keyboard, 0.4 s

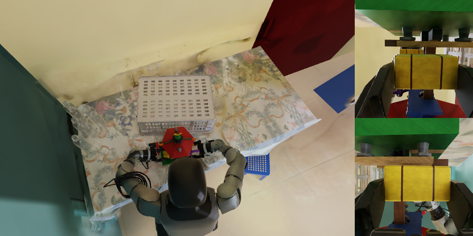R 67 1086 317, -87 49 -3, 3 -1 -100, 56. L -59 1089 309, 90 41 18, -19 0 98, 56. Camera 1163, 0 90 43, 100 0 0

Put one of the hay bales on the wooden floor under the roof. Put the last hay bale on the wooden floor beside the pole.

R> a12 f2 w2 x41 L> d9 f1 w3 q1 x41
